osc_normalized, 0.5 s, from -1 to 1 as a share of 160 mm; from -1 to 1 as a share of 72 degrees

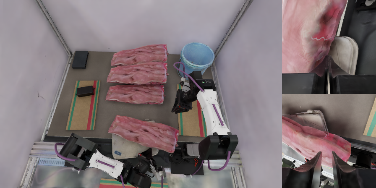R 210 -218 191, 6 40 -91, -9 -91 -41, 20. L 12 -95 74, 69 -64 -34, -60 -24 -76, 0. Camera -110 -48 968, 47 2 -88, 4 -100 0

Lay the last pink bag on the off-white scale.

[-0.088, -0.277, -0.217, 0.132, 0.008, -0.100, 1.00, 0.081, 0.042, 0.012, 0.010, -0.029, 0.035, 1.00]
